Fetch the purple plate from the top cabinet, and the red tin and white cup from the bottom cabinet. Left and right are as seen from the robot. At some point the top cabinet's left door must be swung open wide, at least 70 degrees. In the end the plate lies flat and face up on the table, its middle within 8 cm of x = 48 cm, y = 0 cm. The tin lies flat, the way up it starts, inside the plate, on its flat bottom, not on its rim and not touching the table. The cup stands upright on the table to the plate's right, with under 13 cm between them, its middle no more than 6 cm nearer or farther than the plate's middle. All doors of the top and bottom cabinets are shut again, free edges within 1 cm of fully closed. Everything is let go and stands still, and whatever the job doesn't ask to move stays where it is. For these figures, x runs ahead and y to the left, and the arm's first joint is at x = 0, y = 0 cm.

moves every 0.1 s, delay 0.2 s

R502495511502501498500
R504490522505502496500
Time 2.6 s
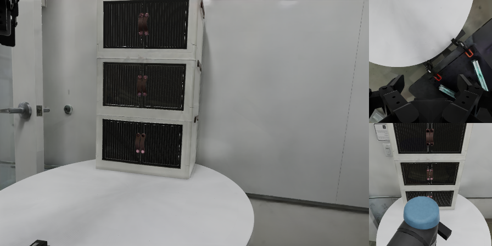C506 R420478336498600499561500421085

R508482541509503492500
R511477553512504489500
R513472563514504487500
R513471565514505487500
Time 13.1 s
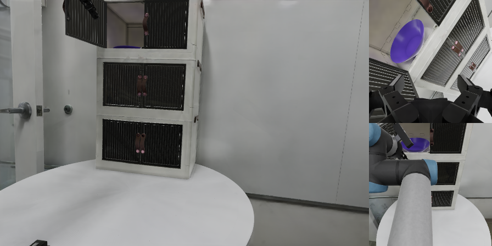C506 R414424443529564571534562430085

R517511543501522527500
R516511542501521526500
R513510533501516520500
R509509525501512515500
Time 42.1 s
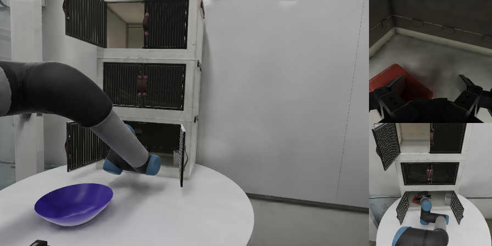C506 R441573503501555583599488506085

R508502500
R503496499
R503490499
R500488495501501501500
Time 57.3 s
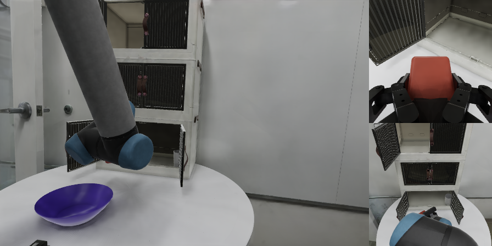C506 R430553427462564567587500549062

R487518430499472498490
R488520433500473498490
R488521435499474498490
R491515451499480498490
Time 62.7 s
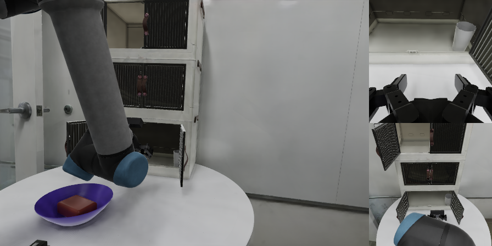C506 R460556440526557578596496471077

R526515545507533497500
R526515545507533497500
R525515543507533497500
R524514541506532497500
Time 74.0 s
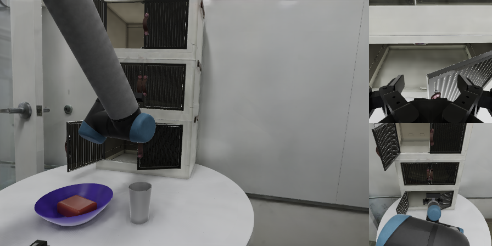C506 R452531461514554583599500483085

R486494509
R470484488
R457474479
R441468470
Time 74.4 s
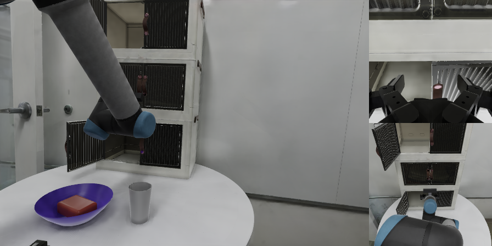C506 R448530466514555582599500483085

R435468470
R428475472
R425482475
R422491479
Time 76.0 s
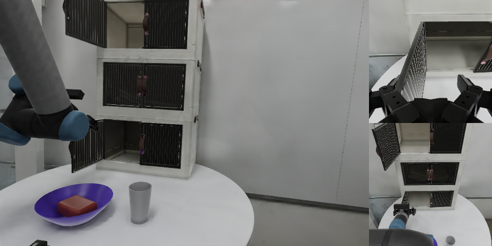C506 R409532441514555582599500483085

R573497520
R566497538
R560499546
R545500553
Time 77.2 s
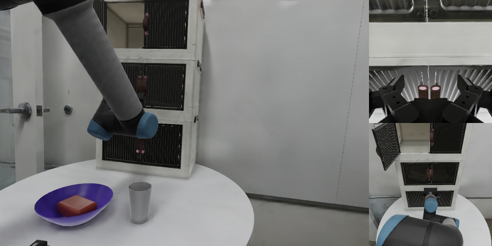C506 R451531469514554583599500483085

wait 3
R494494490
R490489480
R479474470501500500500
R472463469503500499500
R462448476505500499500
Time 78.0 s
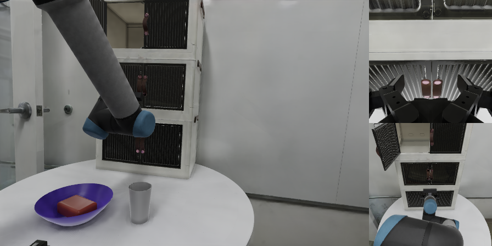C506 R448529463514555582599500483085

R458441485507500498500
R454435490508500499500
R453435490508500499500
R453435490508500499500
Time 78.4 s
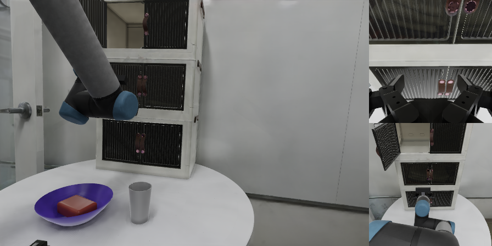C506 R433509456514549586599500484085

R453436490508501498500
R454436490508501498500
R454436490508500499500
R454436490508500499500
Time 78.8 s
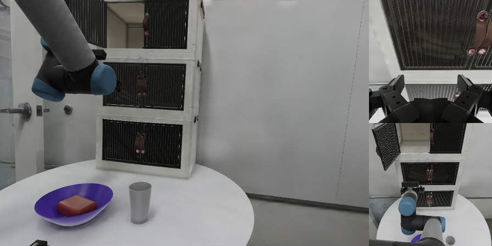C506 R416486453516540590599499483085

R454437489508500499500
R456435490508500499500
R459432491507500499500
R473431494505500499500
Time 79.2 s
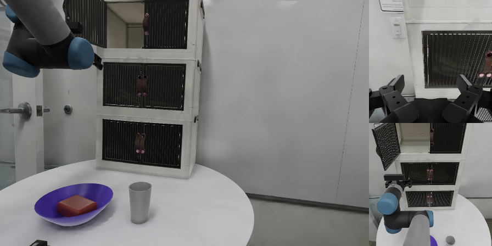C506 R399464449516531594599500483085

R486432496503501500500
R504450494
R513466491
R536484484
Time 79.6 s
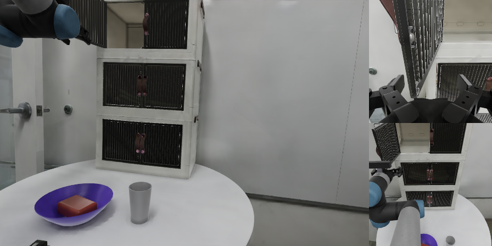C506 R393442448516527595599500483085

R553491480
R570497485
R574497494
R576498510
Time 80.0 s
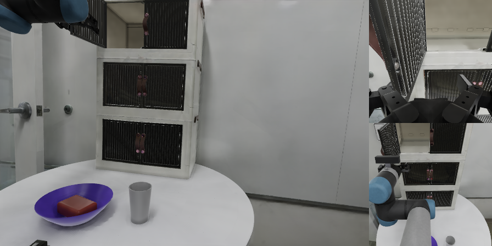C506 R409438442516527595599500483085

R573498520
R567499537
R561500547
R547501553
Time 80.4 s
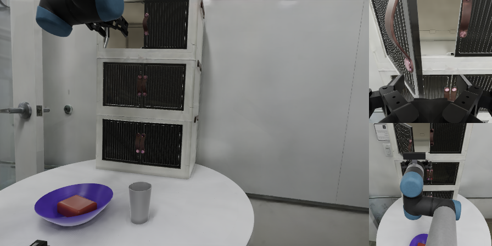C506 R435438449516526595599500483085

R536501553
R521501540
R514502529
R506502512
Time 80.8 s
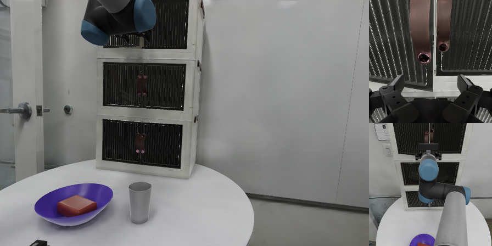C506 R449437468516526595599500483085

R503502506
hold
hold
R499501490
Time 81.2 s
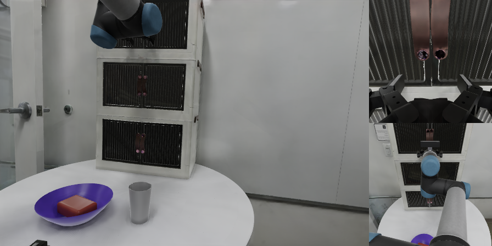C506 R450438471516526595599500483085

R497501479
R494499462
R493497452
R494496456
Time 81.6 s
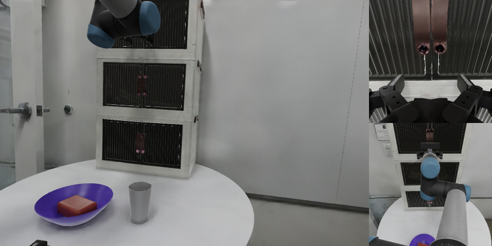C506 R449439464516527595599501483085

R495496466
R498497483
R500497491
R502497498
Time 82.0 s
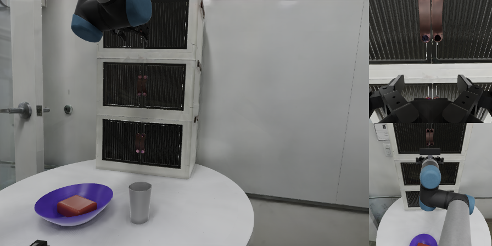C506 R447439451516527595599501483085

R502497498
R501497499
R501497499
R501498499
R501498499
hold
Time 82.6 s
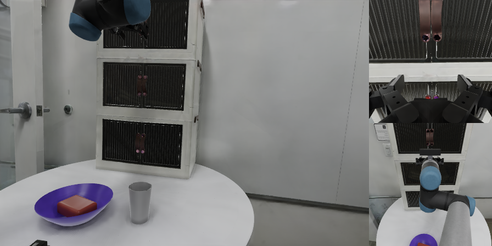C506 R447438451517526595598500483085

hold
hold
hold
hold
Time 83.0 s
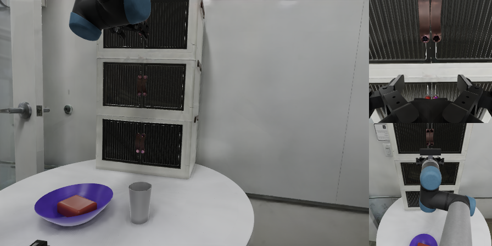C506 R447438451517526595598500483085

hold
hold
hold
hold
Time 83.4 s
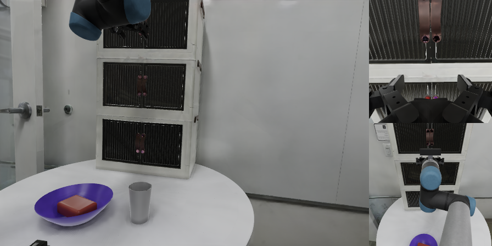C506 R447438451517526595598500483085

hold
hold
hold
hold
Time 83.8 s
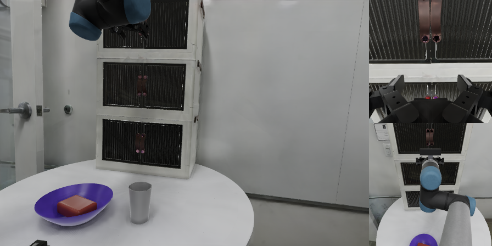C506 R447438451517526595598500483085

hold
hold
hold
hold
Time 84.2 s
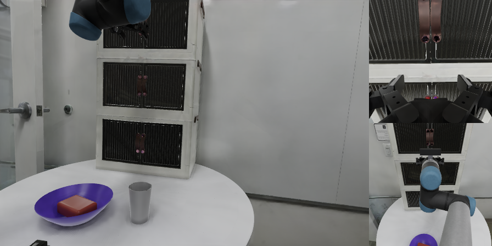C506 R447438451517526595598500483085

done
